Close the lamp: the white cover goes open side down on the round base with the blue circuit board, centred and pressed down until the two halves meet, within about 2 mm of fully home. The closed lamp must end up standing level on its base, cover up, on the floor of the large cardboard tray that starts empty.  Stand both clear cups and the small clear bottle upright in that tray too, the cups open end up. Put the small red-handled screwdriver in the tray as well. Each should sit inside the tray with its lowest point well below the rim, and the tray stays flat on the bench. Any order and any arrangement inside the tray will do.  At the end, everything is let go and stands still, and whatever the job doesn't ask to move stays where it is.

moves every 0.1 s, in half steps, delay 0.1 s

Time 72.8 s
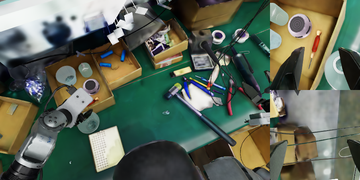C569 R580611303443490582507401492081e588634233 L459645291527581552568522430044e436605226

L517516449493528508500
L517512451493528508500
L514512446493526508500
L512510466494518505500
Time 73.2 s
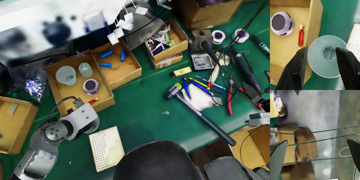C569 R580611303443490582507401492081e588634233 L462646282531584544553523419039e436603219

L509510471494514505500
L506510473494514505500
L507510471494514505500
L505508476494510505500
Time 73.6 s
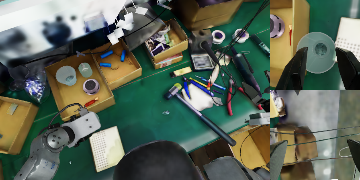C569 R580611303443490582507401492081e588634233 L464647276532586539545523414039e436602216

L504508478497508503500
L502508480497508503500
L504508480497508503500
L506508481495508503500
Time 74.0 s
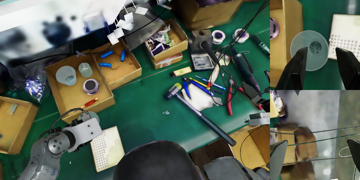C569 R580611303443490582507401492081e588634233 L465647273532587537539524411039e437601213

L503508484495506503500
L498508491
L497506495
L497506497
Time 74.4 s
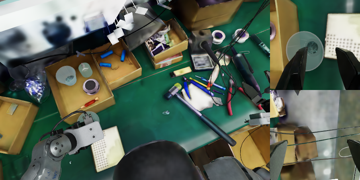C569 R580611303443490582507401492081e588634233 L466647271532588535535523409039e437601212

L497506497
L497506497
L497506497
L498504499
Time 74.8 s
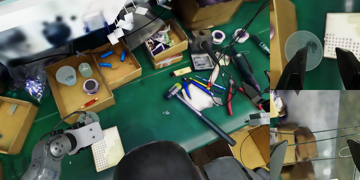C569 R580611303443490582507401492081e588634233 L465648271532588534535522409039e437601212

hold
hold
hold
L497518503
L494532505
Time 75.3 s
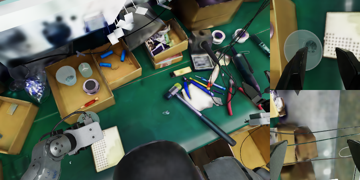C569 R580611303443490582507401492081e588634233 L465648271532589534536522409039e437601212

L496536505
L498528506
L499522504
L499518504
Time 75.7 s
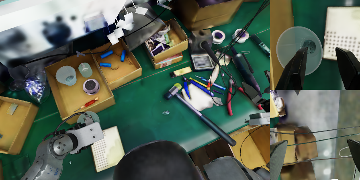C569 R580611303443490582507401492081e588634233 L464654271532589534536522409039e436602213

L501516504
L500514506
L499516504
L499516504
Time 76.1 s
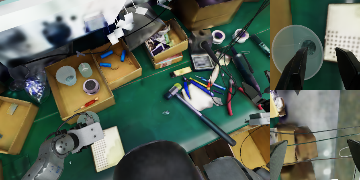C569 R580611303443490582507401492081e588634233 L464657272532589534536522409039e436603214

L501510502
L501502502501500498494
L502500501501500498494
L502500501501500498487
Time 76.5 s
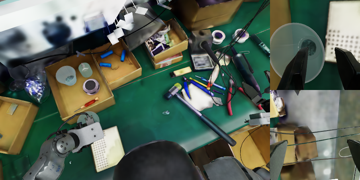C569 R580611303443490582507401492081e588634233 L463659272532589534536522409035e436604215

L504500499500502500487
L504498501500500500487
L502498499500500500487
L502498501500500500489
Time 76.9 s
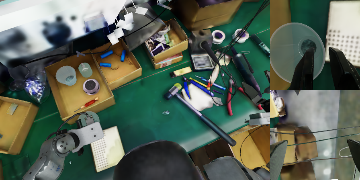C569 R580611303443490582507401492081e588634233 L463659272531589534536522409017e436604215

L502498501500502500492
L502498501500502500494
L502498501500500500495
hold
